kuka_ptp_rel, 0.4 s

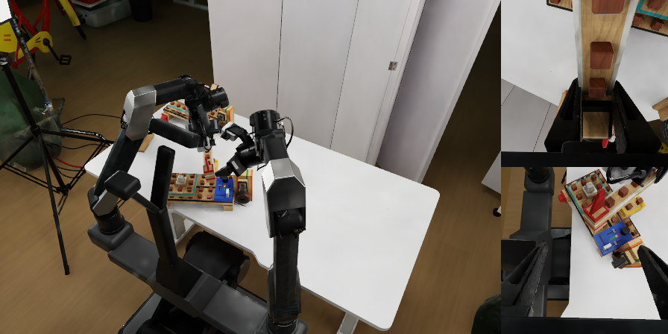R joints 39 98 -91 48 37 -37, 201 -36 277, 1 76 -65, 100 -1 0, 93. L joints -33 124 -125 83 6 107, 320 139 188, 20 1 -98, -63 76 -12, 31. Camera -457 -517 1042, 61 38 -69, 53 -85 0

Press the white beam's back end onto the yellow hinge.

R: PTP_REL {A1 -0.06, A2 -0.27, A3 0.95, A4 -0.73, A5 0.02, A6 0.01}
R: GRIP(94.0)
L: PTP_REL {A1 -1.42, A2 0.64, A3 6.21, A4 -3.76, A5 0.59, A6 6.18}
L: GRIP(0.0)
